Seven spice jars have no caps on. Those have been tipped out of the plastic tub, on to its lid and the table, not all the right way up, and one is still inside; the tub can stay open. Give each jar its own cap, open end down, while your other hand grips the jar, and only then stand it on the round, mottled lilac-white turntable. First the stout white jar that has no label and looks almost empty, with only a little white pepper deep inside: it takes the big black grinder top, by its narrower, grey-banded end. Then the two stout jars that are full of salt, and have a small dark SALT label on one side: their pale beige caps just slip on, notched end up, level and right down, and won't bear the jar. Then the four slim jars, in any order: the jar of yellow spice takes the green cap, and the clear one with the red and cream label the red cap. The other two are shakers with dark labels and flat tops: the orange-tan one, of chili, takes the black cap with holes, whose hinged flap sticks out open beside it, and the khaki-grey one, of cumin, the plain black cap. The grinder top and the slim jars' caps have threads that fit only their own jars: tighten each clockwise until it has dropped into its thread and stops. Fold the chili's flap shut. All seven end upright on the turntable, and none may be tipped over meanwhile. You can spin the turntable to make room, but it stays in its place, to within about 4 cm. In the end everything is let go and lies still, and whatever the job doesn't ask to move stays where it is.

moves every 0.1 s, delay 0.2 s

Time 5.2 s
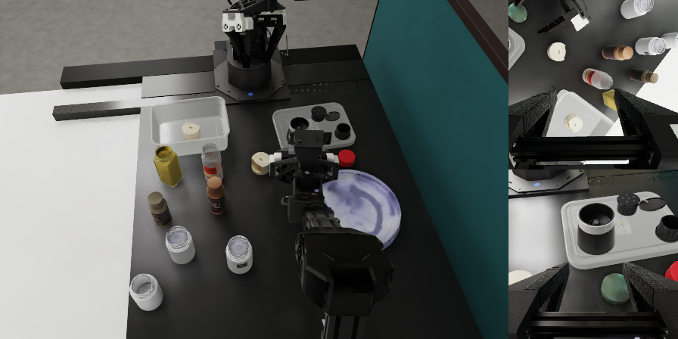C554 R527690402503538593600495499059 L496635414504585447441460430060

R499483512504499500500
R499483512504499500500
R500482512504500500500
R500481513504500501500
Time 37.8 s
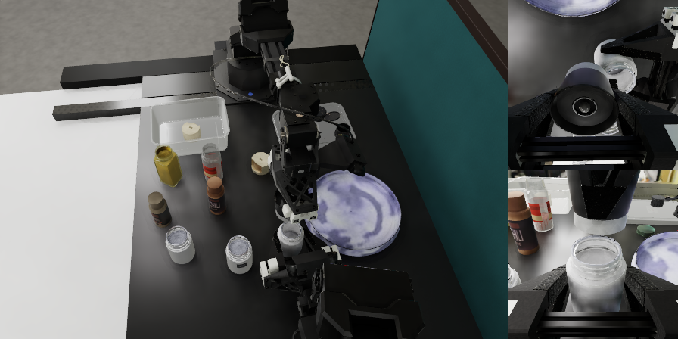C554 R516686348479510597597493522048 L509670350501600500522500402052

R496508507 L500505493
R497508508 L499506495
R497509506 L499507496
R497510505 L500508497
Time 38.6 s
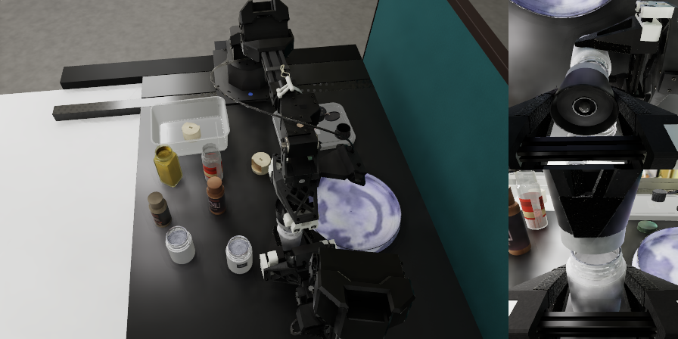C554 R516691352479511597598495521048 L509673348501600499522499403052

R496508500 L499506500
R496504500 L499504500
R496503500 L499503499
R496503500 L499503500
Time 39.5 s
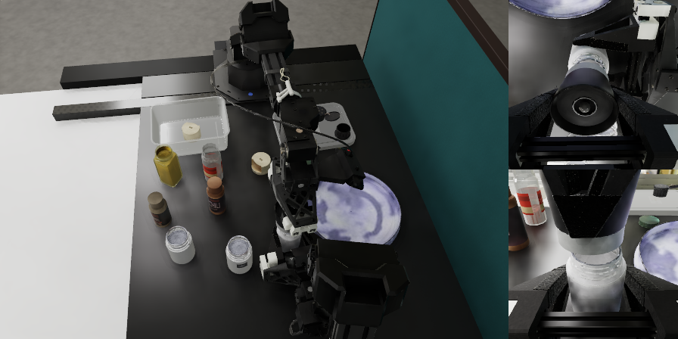C554 R516694353479511597598495522048 L509675348501600499522499403052

hold
hold
hold
R500500500500500500505 L501501500
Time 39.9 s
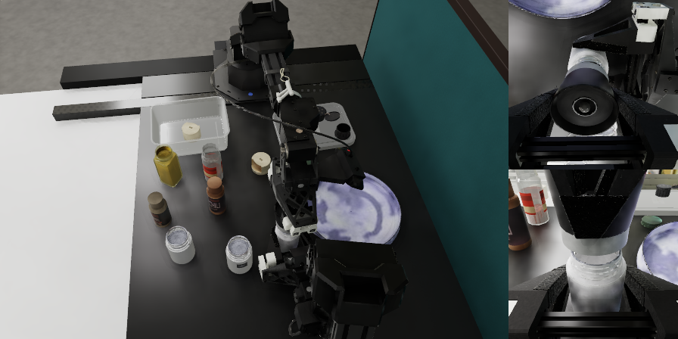C554 R515694353478511597597495522048 L509675348501600499522499403052

L501502499
L501506499
L501510499
L501514500
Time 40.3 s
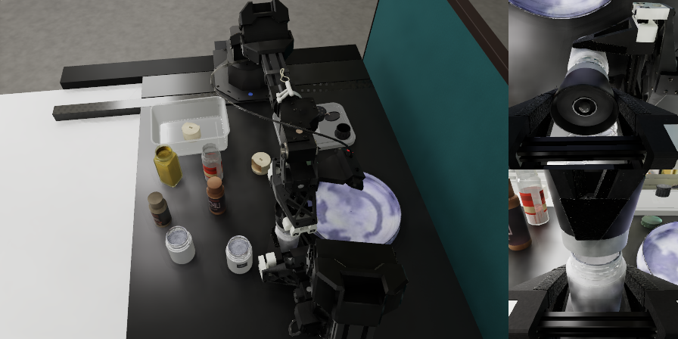C554 R515694353478511597597495522048 L509676348501600499522499403052

L501517501
L500515501
L499513502
L500511503
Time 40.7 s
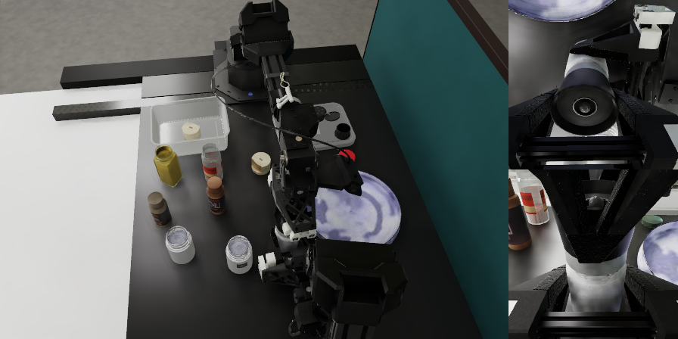C554 R515694353478511597597495522048 L509680347501600499523498403052

L500511503
L500511503502524500490
L501511503502547499490
L501511503502560499490
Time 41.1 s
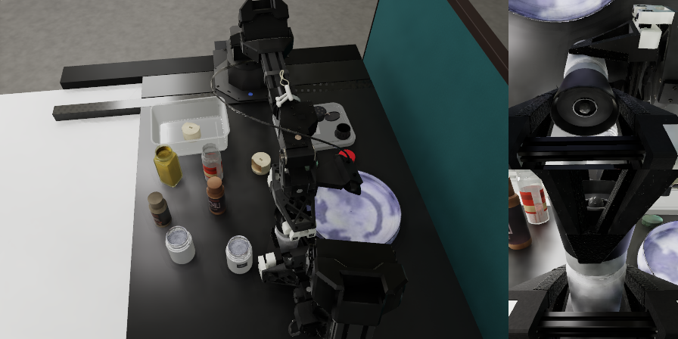C554 R515694353478511597597495522048 L509680347501600497518497402052

L501511503502562499490
L501509503503561500490
L502506502502562500490
L502507502502562500490
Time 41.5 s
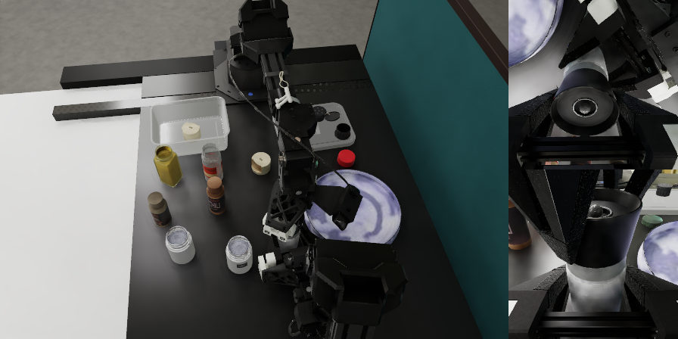C554 R515694353478511597597495522048 L511682351501600496447497415052

L501506501502561500490
L501506501502561500490
L501506500502562500490
L501506500502562500490
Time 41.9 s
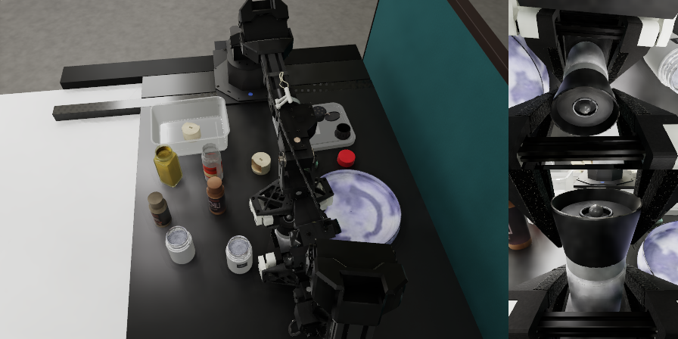C554 R515694353478511597597495522048 L516682353499600496402498480052

L500506500501562500490
L500506499501562500490
L499506500502563500490
L499506500502563501490
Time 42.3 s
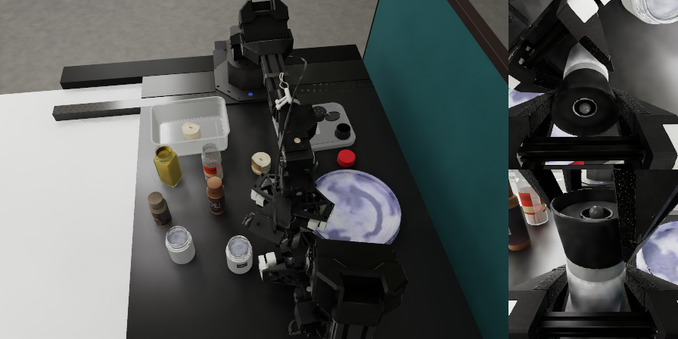C554 R515694353479511597597495522048 L521682350498600498418500557051

L498505500502563501490
L497505500502564501490
L497505500502563501490
L496505501502564501490
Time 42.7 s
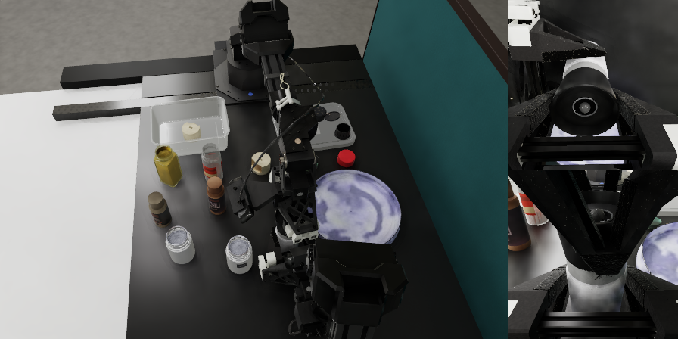C554 R515693353479511597597495522048 L522682345498600499484500599051

L495505501502564501490
L496503501502540501490
L496502501502517501490
L496500501502505501490
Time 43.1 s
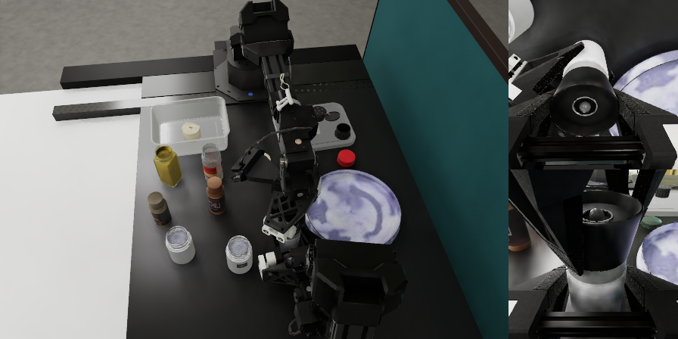C554 R515693353479511597597495522048 L520682341499600500556500583051

L496498500502504501490
L496498501502504501514
L496497501501504501509
L492497504501503501507
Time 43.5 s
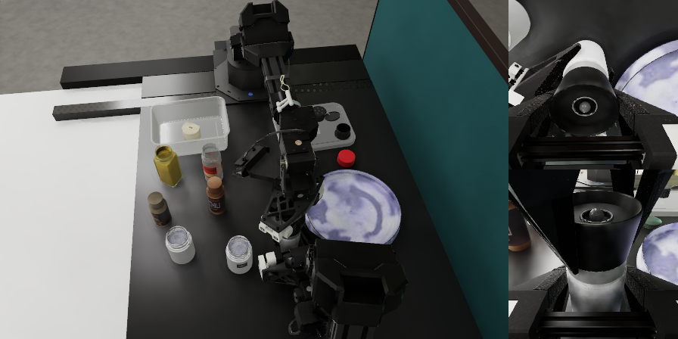C554 R515693353478511597597495522048 L519682341499600501562499578051

L490496506
R501501500500501500490 L484490510
L482480512
L484471510
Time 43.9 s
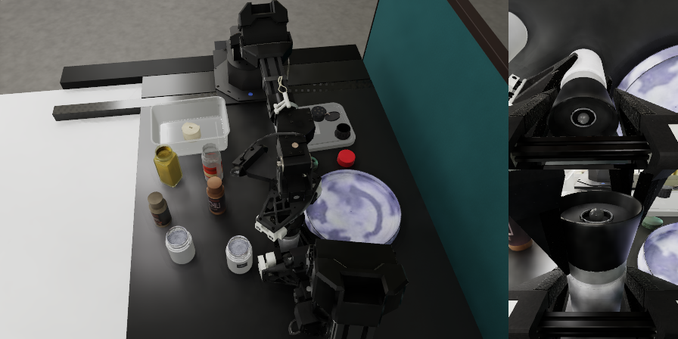C554 R515693353478511597597495523048 L517684343499600504564497577058

L489469507
L494471505
L496475504
L497476501
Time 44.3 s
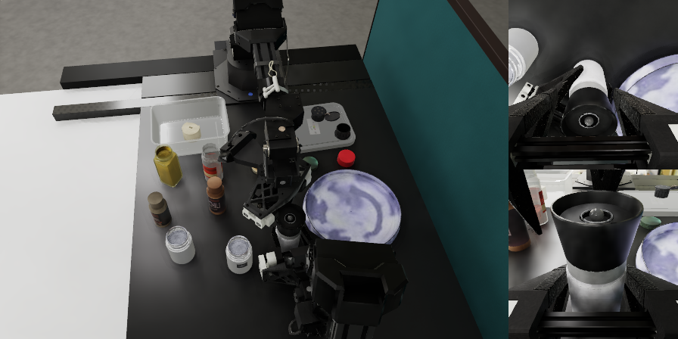C554 R515693353479511597597495522048 L512678346499600504565497576058

L498476498497500500500
L498477498497501500500
L498479498497501500500
L498480498497501500500
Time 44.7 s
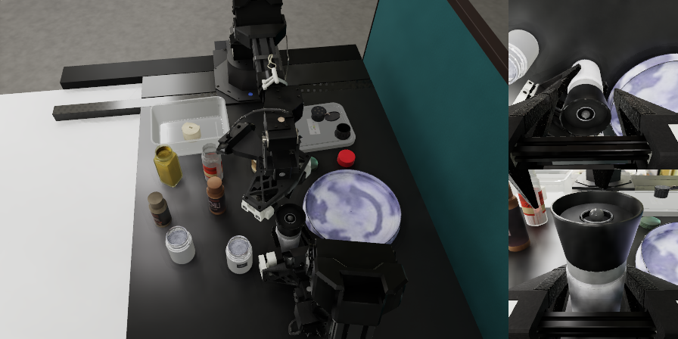C554 R516693353479511597598495522048 L511673347499600505564497577058

L498479498497500501500
L498482498497500501500
L500484498497500500500
L499485498497500500500
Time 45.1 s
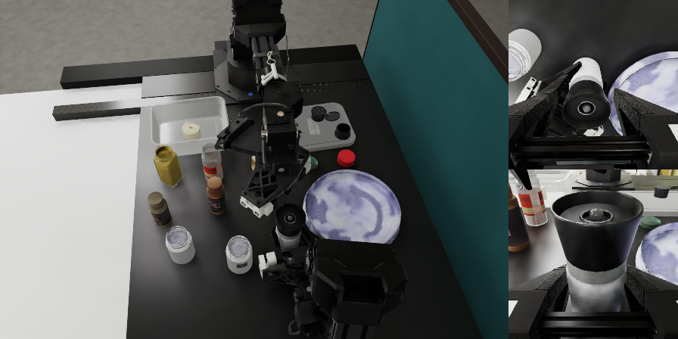C554 R516693353479511597598495522048 L511670347499600505564497576058

L500486498497500500500
L499487498497500500500
L499488498497500500500
L499488498497500500500
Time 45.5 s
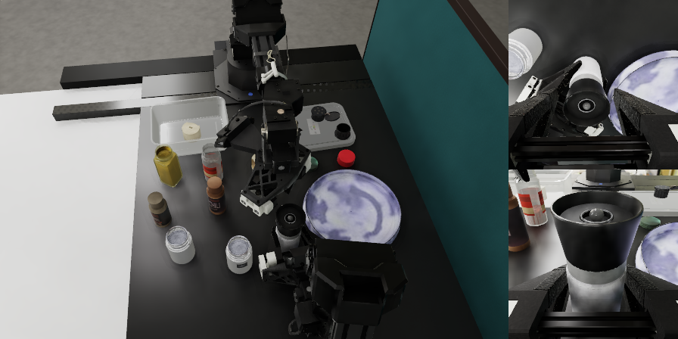C554 R516693353479511597598495522048 L511669347499600505564497576058

L499488498497500501500
L499490498
L500495499
L500498500
hold
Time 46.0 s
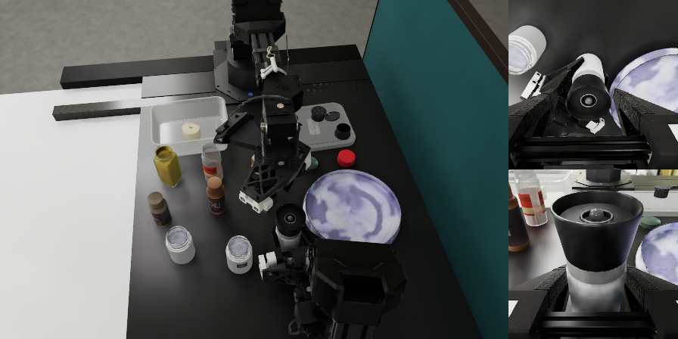C554 R516693353479511597598495522048 L511667347499600503564499576058

hold
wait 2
L500500505
L499499509
L498500520
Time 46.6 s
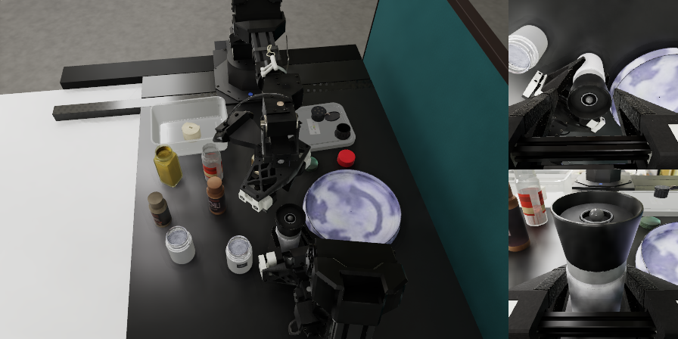C554 R516693353479511597598495521048 L511666347498600502564499576058

L496501528501498500500
L495505535501493500500
L495510538501489500500
L495516540501485500500
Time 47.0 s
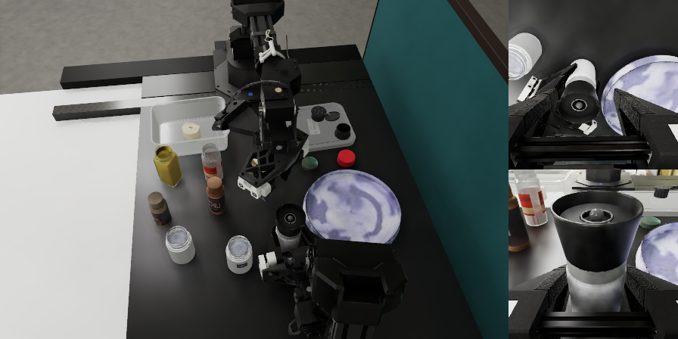C554 R516693353479511597598495521048 L510665354498600502563500578058

L495521540502482500500
L495523540502480500500
L495523539502479500500
L496524539502479500500
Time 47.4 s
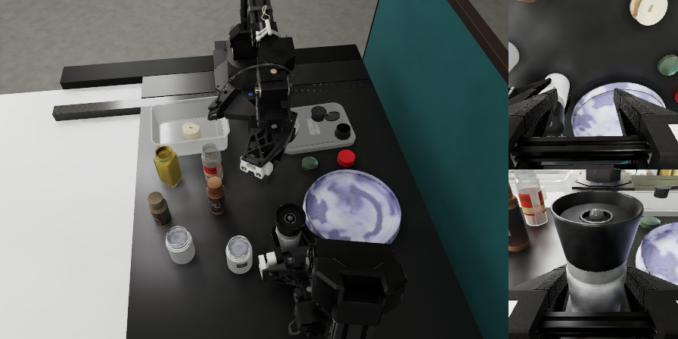C554 R516693353479511597598495521048 L509668368498600501546500589058

L496524540502480500500
R500495500 L495525540502480500500
R501488499 L495525540502480500500
R506475496501502500490 L496523535503483500500
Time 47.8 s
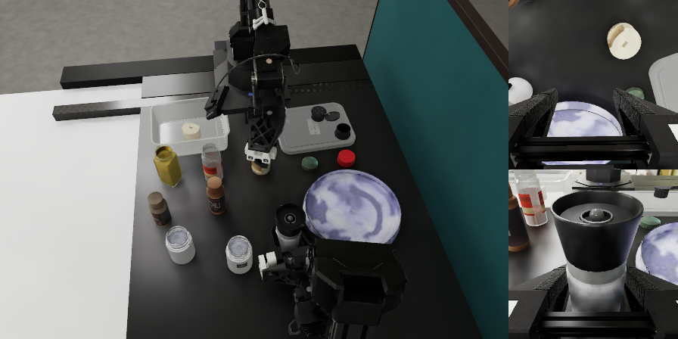C554 R515693353479511597598495522048 L509673382498600500520501598058

R511462494502503500490 L497521529503486500500
R511466497503504500490 L498517519503492500500
R520467499503507500490 L498514512503495500500
R527466501503510501490 L499512509503497500500
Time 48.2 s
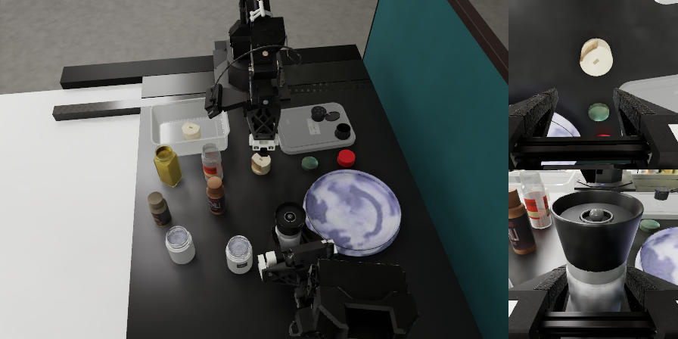C554 R515688350479513597597495522048 L508678394497600499499501600058

R537470509504513501490 L499512508503477500500
R541478517504514501490 L499511506503457500500
R542484524504514500490 L499510505503447501500
R543484529504514500490 L499510504503446501500
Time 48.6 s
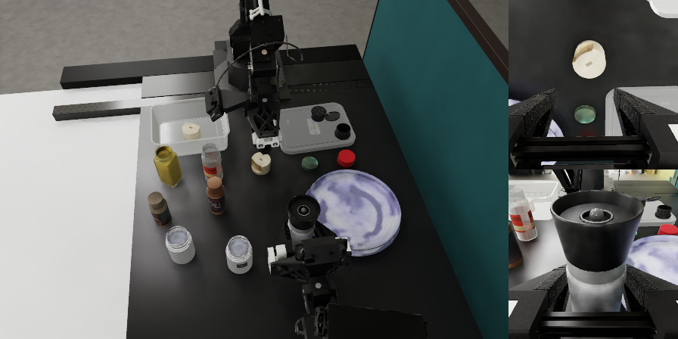C554 R523681350488514598599495513048 L508679397497600498478501597058

R543486531504513500490 L499510504503445501500
R544488531504513500490 L499510504503445501500
R544487530504513500490 L500510504503445501500
R544487530504512499490 L500510504503445501500
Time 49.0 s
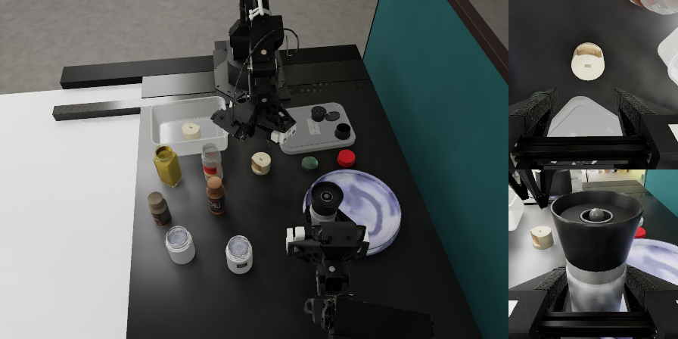C554 R535680357502514599600495499048 L507679401497600497419500558058

R544486530504512499490 L499510504503444501500
R544486530504512499490 L499509503503444500500
R544486530505511499490 L500509503503445500500
R543485531505510498490 L500509503503445500500
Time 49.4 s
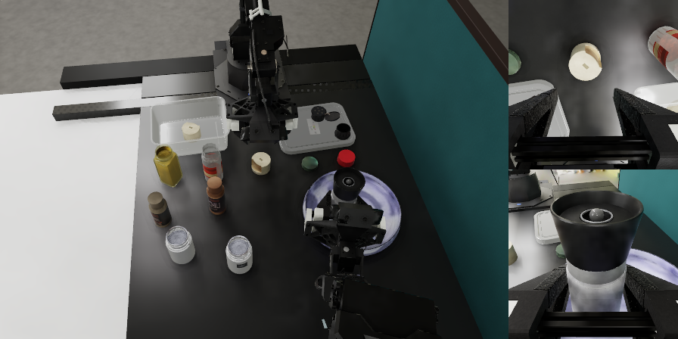C554 R547680366514515598599495486048 L503679404498600496401498488058

R540487532505509498490 L501509503503445500500
R535490533504507499490 L501509503503445500500
R526493530504505499490 L501509503503445500500
R520496527505503499490 L500509502503445500500
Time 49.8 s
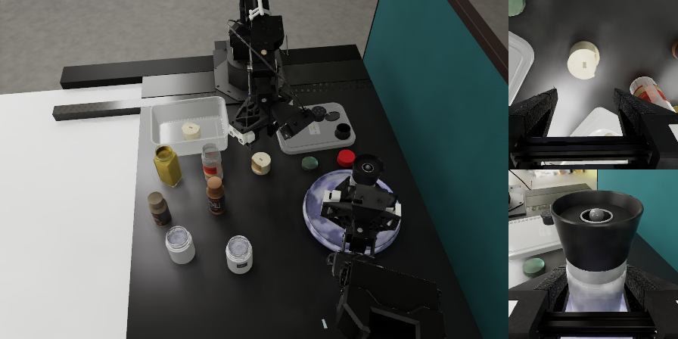C554 R559681375523515596597495477048 L498679403500600495435496424058

R515496519505503498490 L500509502503445500500
R513495512505502498490 L501509502503445500500
R512492509506502498490 L502513503503467500500
R511490508506502498490 L502516503503488500500
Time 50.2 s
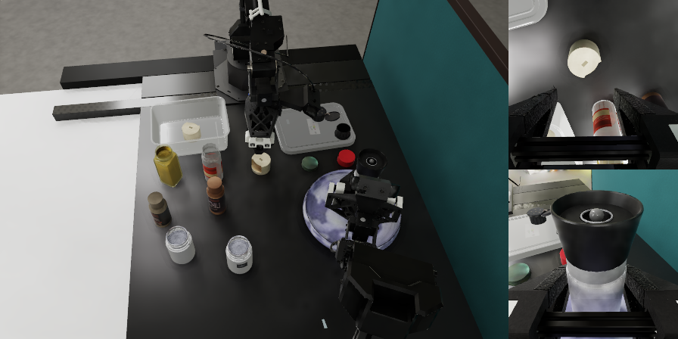C554 R562686381525516595597495475048 L496679400501600497503496400058

R511489507506502498490 L502518503503498500500
R511488507506502498490 L501519504504499500500
R511489507506502498490 L502521505504499499500
R511491506505502498490 L502522506504500499500
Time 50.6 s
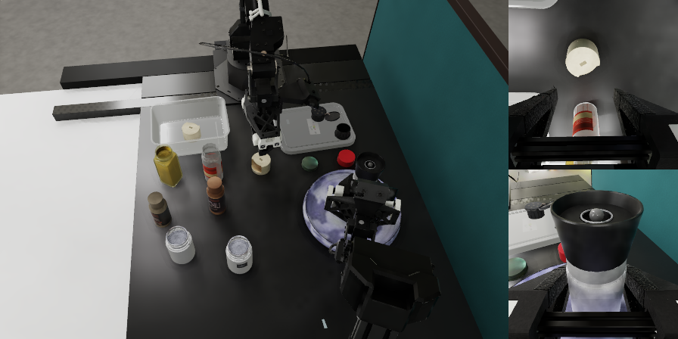C554 R562689381525516595597495475048 L495680398501600495522495403058

R510494505504502499490 L503522505504500499500
R511496505504502499490 L503521505505500500500
R510496504503502499490 L502519505505500500500
R510499504 L502519506505500500500
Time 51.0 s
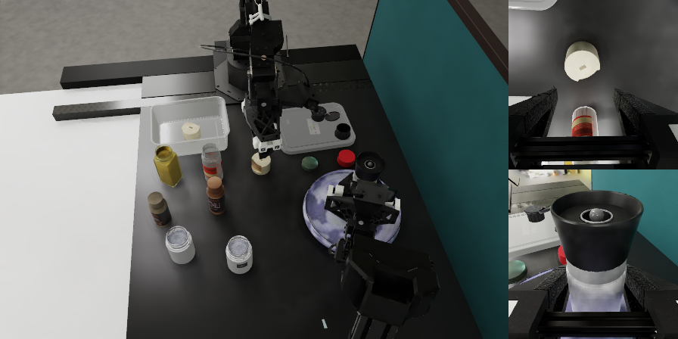C554 R562689382525513596597495475048 L495682398501600495523495403058

R510501503 L503520506505500500500
R510500503 L503518506505500500500
R510501502 L503519506504500499500
R510502502 L503520506504500499500
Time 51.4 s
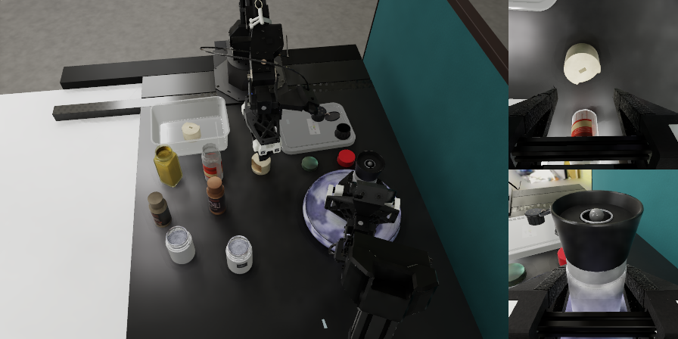C554 R563689383525511596597495475048 L495684398501600495523495403058

R510502501 L503519506505500500500
R510501501 L503516506505500500500
R510501500 L503514506505500500500
R510501500 L503514506504500500500
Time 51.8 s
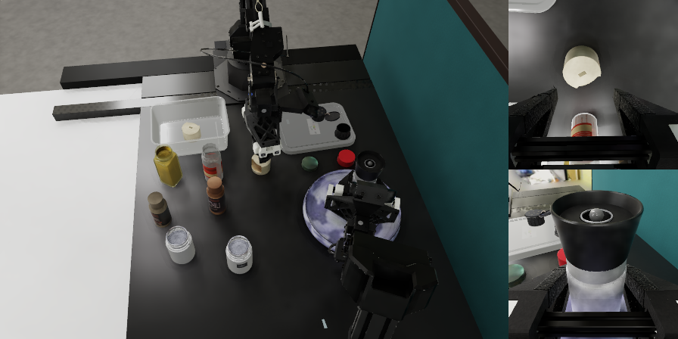C554 R563689383525510596597495475048 L495686398501600495523495403058

R510501500 L503514506504500500500
R510502501 L503513506504500499500
R510502500 L503510505504500499500
R510502500 L501506503
R510502500 L501503502
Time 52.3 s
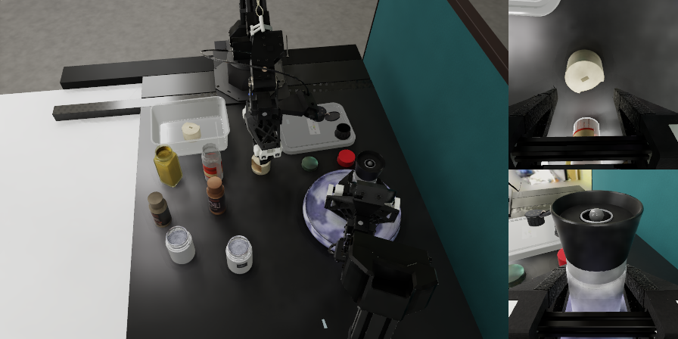C554 R563689383525510596597495475048 L496688399501600498523497403058

R510502500
R510502500
R510501500
R510502500
R508502500499502500514 L500504500
R507502500499502500512 L500508500499501500500
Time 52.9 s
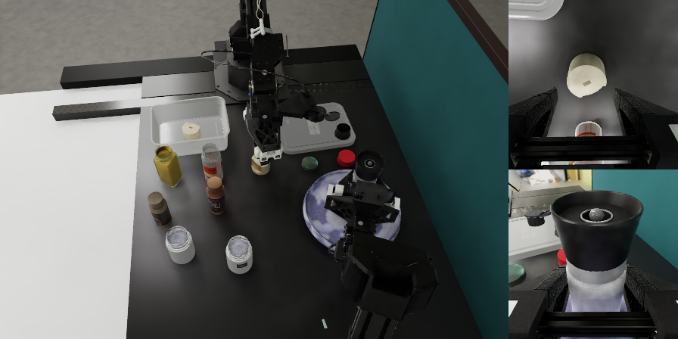C554 R563689384525510596597495475048 L496690399502600499522499403058

R505499500500502500509 L500517500
R504492501502502499500 L500523500
R503488499503502499500 L500523499
R501484497503501499500 L500521499
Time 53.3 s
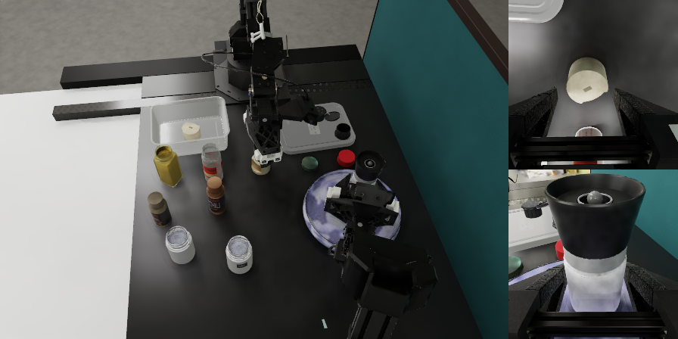C554 R563692383526513596597495474058 L496694400502600499523499403058

R499477489503501499500 L500515500
R499470482504501499500 L500509500
R497468474504501499500 L500504500
R495471469504501499500
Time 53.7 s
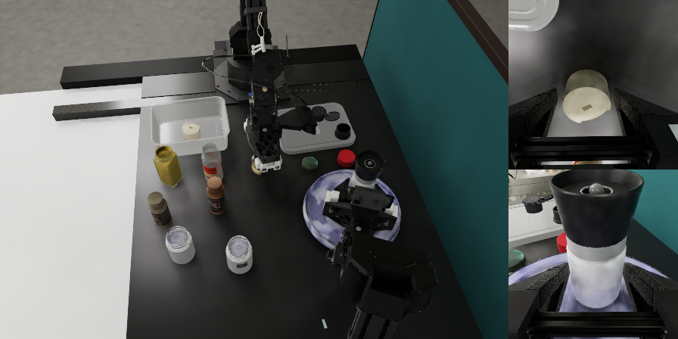C554 R562692379526515595596495474058 L496700400502600499523499403058

R491474468505500498500
R489478468505500499500
R483481469504498499500
R479484471504497499500
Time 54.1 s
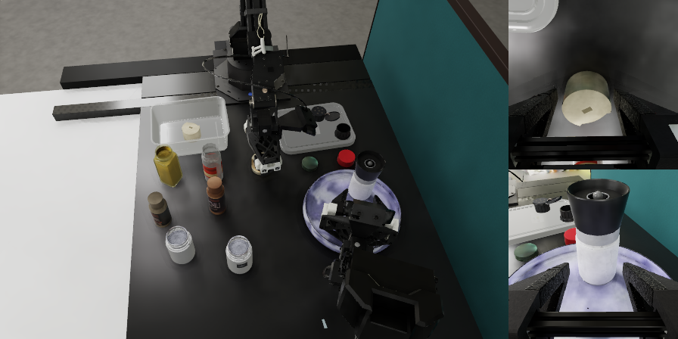C554 R558687368526515595597495474058 L496701400502600499523499403058

R477486472504496499500 L499500500500501501460
R476488472504496499500 L499500500500501501460
R475489472504496499500 L500499500500500500460
R475490473503495499500 L500499500500500500460
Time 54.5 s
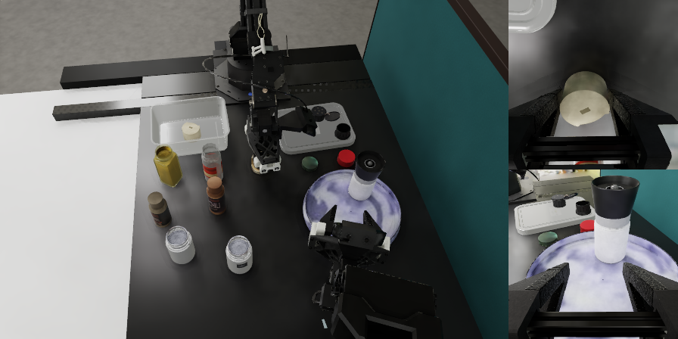C554 R549685357522514597598495479058 L496701399502600499521498402046

R474490475503494499500 L500490500500500500460
R472491476503493499500 L501481499
R472493479503493499500 L502469492
R473493482503493499500 L503460483
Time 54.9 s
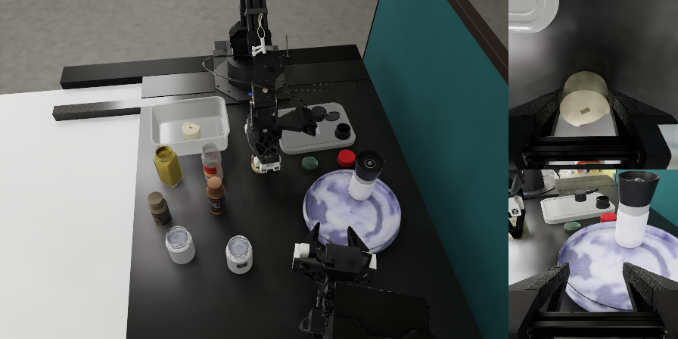C554 R539684346514513598599495486058 L496700400501600500521500402046

R480493487503494499500 L503464482
R482494489503495499500 L503465477498502500490
R483494489502495500500 L505464471498502500490
R479494488502494500500 L506463468498502500490
